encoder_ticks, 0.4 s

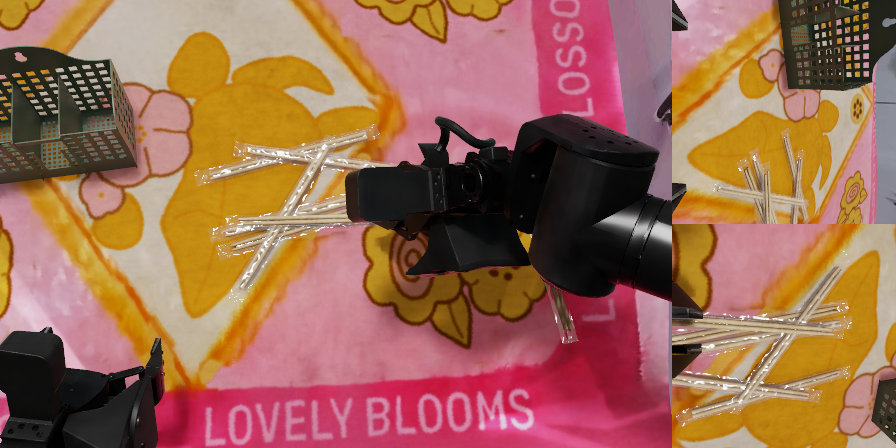R joints -84 -42 106 -101 -41 29 28, 495 -64 62, 20 48 -85, 96 6 26, 18. L joints 25 11 14 -160 32 83 8, 354 229 93, 78 -13 -61, -13 -99 3, 105. Camera 206 -1 952, 29 -1 -96, -3 -100 0
1091,1566,3252,897,1578,2383,2369,18,2337,2175,2211,231,2410,2995,2138,105

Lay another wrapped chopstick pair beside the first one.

1097,1618,3239,941,1543,2404,2389,19,2337,2175,2211,231,2410,2995,2138,105
